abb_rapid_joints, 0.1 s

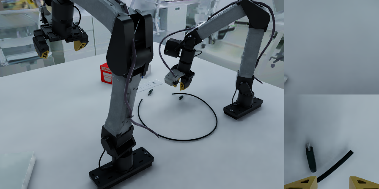R joints 35 89 52 -44 4 -69, 243 -151 61, 17 5 -98, 96 23 18, 26. L joints 14 77 99 -84 7 11, 273 354 326, 48 -1 -87, 2 -100 2, 94. Camera -492 598 589, 71 -52 -48, -59 -81 0
T_ROB_R: MoveAbsJ [34.8,88.8,52.3,-43.5,3.5,-68.6], vmax, fine, tool0;
T_ROB_R: g_MoveTo 25.9;
T_ROB_L: MoveAbsJ [13.7,76.7,98.7,-84.3,7.4,10.5], vmax, fine, tool0;
T_ROB_L: g_MoveTo 94.0;

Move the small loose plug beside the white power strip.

T_ROB_R: MoveAbsJ [35.4,89.4,51.2,-44.3,4.0,-69.6], vmax, fine, tool0;
T_ROB_R: g_MoveTo 25.7;
